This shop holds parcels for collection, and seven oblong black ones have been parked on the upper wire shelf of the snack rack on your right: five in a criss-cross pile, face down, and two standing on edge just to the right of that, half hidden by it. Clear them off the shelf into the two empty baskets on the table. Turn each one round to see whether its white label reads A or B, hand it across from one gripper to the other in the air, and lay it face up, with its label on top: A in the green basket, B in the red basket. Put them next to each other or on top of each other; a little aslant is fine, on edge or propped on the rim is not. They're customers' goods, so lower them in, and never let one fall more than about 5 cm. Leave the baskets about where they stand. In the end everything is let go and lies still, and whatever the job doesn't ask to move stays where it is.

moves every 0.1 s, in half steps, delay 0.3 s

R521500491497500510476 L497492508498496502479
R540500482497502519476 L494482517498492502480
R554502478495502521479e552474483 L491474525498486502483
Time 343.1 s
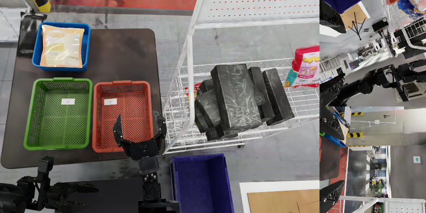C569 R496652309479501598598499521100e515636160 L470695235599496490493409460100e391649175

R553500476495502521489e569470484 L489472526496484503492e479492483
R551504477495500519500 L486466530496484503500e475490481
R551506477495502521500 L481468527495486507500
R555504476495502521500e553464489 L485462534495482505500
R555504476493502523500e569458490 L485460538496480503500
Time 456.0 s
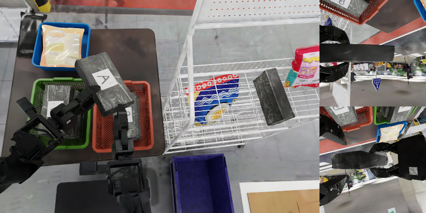C569 R480668311482514597523404517080e535641175 L465666325562525575522404514048e368650209

R574502484491506505512 L469506498499508504490
R576500483491506505510 L468510500499508506490
R551498491494504503505 L478504503
R551500491495504505500 L478506501498504502490
R565500487491506507500 L475510497498506502490
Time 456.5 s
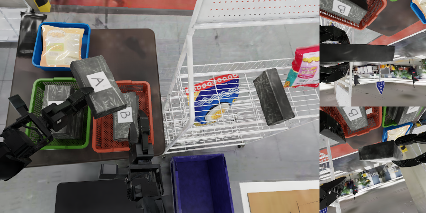C569 R498670307485521597529408525088e544632170 L458669324565529570526405515048e360647210

R579500485491508507500 L466512503499506506490
R549498491495504505500 L478508501499504504490
R553498491495506505500 L478506501499504504490
R565500487491508509500 L475510497499506504490
R579500487491508507500 L466512503499506506490
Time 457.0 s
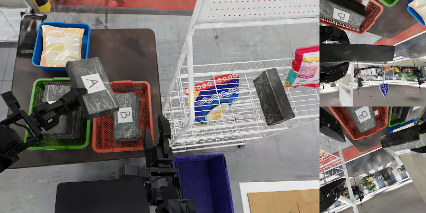C569 R512670304488527596537412529092e550623166 L453672324567532566530406515048e354643212

R552498493495506505500 L478506503
R553502493493506505500 L478506503498504502490
R565502489491508511500 L475510497498506502490
R583500489491510509500 L464514501499506506490
R555502490493506505500 L478506501499504504490
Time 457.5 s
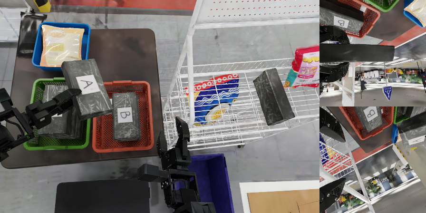C569 R525670302490532594545417532092e552617162 L448674323570535563534407515048e349640213

R555500492495508505500 L478506503499504504490
R565502491491510511500 L476510499499506504490
R582504491489510512500 L466512503499506506490e486488504
R556500494495506505500 L478506503
R556500494495508505500 L478506503498502502490
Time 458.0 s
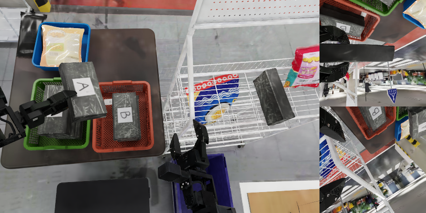C569 R540670299493537593555424535092e552613159 L442676322572538558538408514048e345637214

R566502493491510511500 L475514497498506502490
R582502495491512511500 L466514501499506504490
R556500496495508507500 L476508503
R548498499495508505500 L480506503501504504490
R552498499493508509500 L482508499499506504490
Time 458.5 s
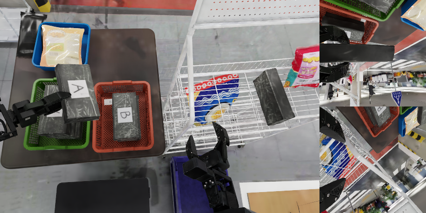C569 R555671298495543590565432536092e552611158 L436679322573541554541410513048e343634215

R563498501493510509500 L474512502499504504490
R565498501495510509500 L478512499499504504490
R563498501495510509500 L478514499499506504490
R565500501493510509500 L478512499499506504490
R563498503493510509500 L476512501499504504490
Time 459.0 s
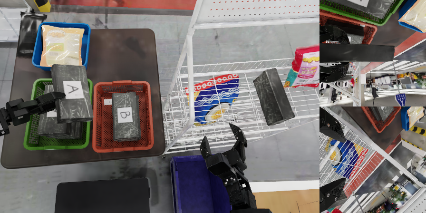C569 R568671297498548588573440534092e553611159 L431681322574544551544411512048e340631217

R563496503495510509500 L478512499499504504490
R561498504495510509500 L478514499499506504490
R563498503493512509500 L476514499501506504490
R563498503493512509500 L476514501501504504490
R561496506495510509500 L478514499499504504490
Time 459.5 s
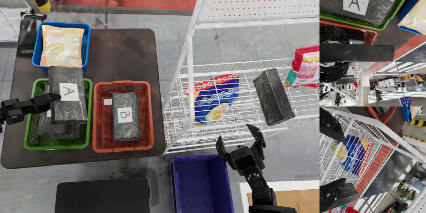C569 R583671297500552585581449531092e556613163 L426684321575547547548413510048e338629219

R563498503495510509500 L477514497499506504490
R563498503495512509500 L478514499499504504490
R563498503493512509500 L476514501499504504490
R561498506493510509500 L480514499499506504490
R561496506495512509500 L476514501499504504490
